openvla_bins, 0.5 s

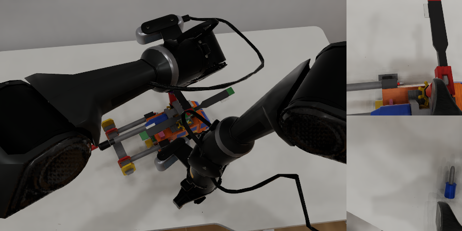R 58 171 698, -1 51 86, 75 -57 34, 22. L -1 -79 650, -17 4 98, 92 -35 17, 24. Camera 718, 0 -51 -86

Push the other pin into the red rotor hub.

126 131 137 128 128 128 56 128 128 128 128 128 128 59
